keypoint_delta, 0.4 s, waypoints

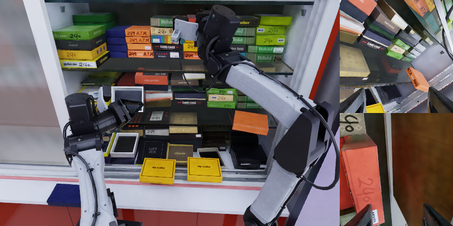R 112 70 739, 7 -33 94, -2 -94 -33, 49. L -109 322 598, 70 -1 72, 50 -71 -49, 59. Camera 664, 0 49 87, 100 0 0

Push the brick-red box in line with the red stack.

R500495531496502502496494497 L500500500502497498498503502
